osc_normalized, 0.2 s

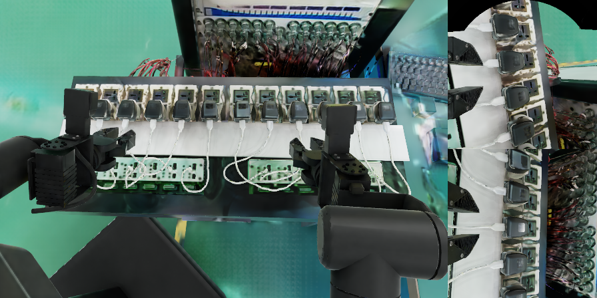R 530 -97 105, 42 48 -77, 75 -66 0, 31. L 244 213 88, 49 38 -78, 60 -80 -1, 32. Camera 229 -148 724, 24 26 -94, 73 -68 0

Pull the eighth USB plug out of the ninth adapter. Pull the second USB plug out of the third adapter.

[0.055, 0.043, -0.029, 0.008, -0.017, 0.007, 0.44, 0.010, 0.035, -0.015, 0.001, -0.012, 0.062, 0.44]
